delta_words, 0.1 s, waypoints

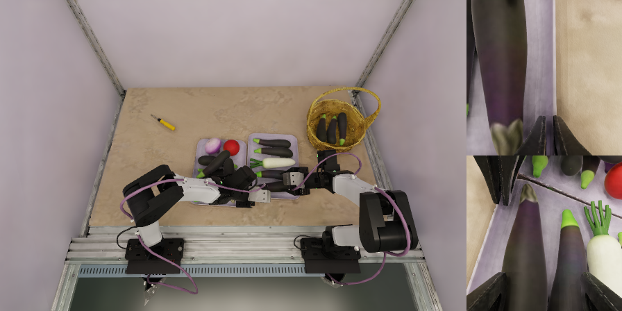R 179 891 391, -77 60 22, -4 -39 92, 58. L 76 934 350, 59 79 18, -6 27 -96, 9. Camera 954, -1 87 49, 100 1 0

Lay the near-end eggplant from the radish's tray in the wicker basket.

R left 6 down 25 near 1 tipnear 2 cw 2 tipright 1 open 1 L left 6 down 6 near 3 tipnear 1 tipleft 1 close 6
